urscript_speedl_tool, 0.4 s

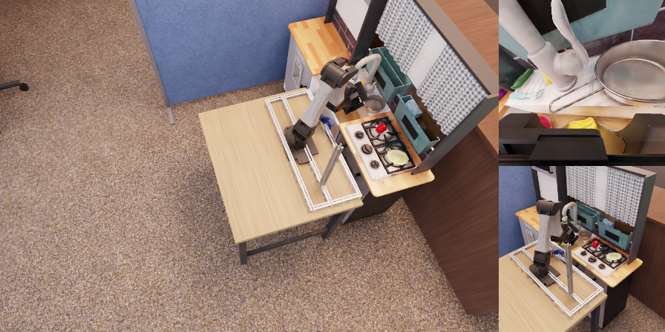R 508 1367 1070, 69 53 50, 37 33 -87, 55. Camera 1454, 0 89 46, 100 0 0

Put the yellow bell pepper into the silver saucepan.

speedl(in_tool([0.043, 0.039, -0.101, -0.02, -0.09, 0.06]), a=5)
rq_move(104)
